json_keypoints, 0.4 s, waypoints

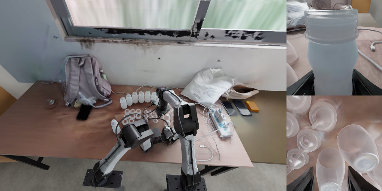R 415 -110 37, -3 -1 -100, 65 -76 -1, 48. L 274 -210 35, 34 -94 -9, -94 -34 0, 50. Camera -87 -3 799, 67 4 -74, 6 -100 0
{"right": {"points": [418.4, -109.1, 157.3, 393.5, -84.2, 37.7, 437.3, -135.6, 37.0]}, "left": {"points": [232.5, -97.6, 45.1, 240.9, -221.8, 34.8, 306.3, -197.8, 34.6]}}

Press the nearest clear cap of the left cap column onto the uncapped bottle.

{"right": {"points": [419.3, -109.3, 159.0, 396.1, -86.3, 39.4, 436.4, -133.7, 38.7]}, "left": {"points": [232.6, -97.5, 45.0, 260.5, -214.6, 34.5, 287.1, -204.8, 34.5]}}
